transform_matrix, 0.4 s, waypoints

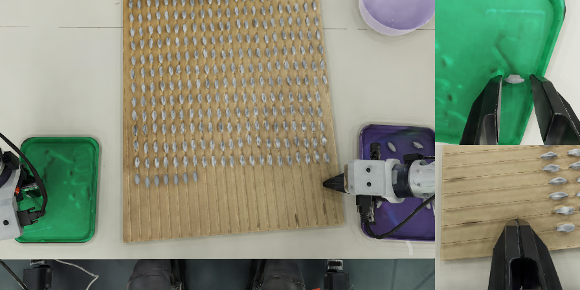R 245 -180 17, 3 73 -69, 100 -1 3, 0. L 219 304 18, -18 -3 -98, -21 98 0, 24. Camera 146 12 721, 22 -1 -98, 2 -100 1
right matrix: -0.014 0.999 0.030 0.245 0.687 -0.012 0.727 -0.180 0.726 0.031 -0.686 0.017; gripper: 0.000
left matrix: -0.961 -0.208 -0.180 0.219 -0.206 0.978 -0.033 0.304 0.183 0.005 -0.983 0.018; gripper: 0.024

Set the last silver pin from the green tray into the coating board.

right matrix: 0.016 1.000 0.013 0.239 0.700 -0.020 0.714 -0.181 0.714 -0.002 -0.700 0.008
left matrix: -0.963 -0.208 -0.170 0.222 -0.205 0.978 -0.039 0.302 0.175 -0.003 -0.985 0.018
